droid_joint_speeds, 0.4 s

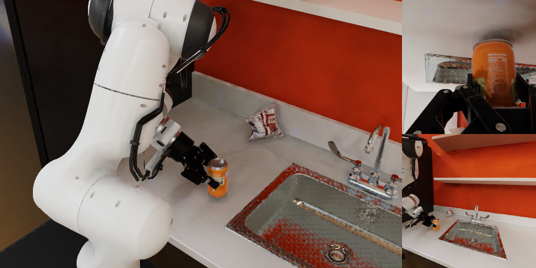R joints 7 27 27 -130 -70 104 153, 460 84 172, 25 -79 -57, 95 31 -1, 57. Camera -350 -471 953, 67 51 -54, 61 -79 1

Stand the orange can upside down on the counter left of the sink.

[0.00, 0.00, 0.00, 0.00, -0.01, 0.01, -0.02, 0.80]
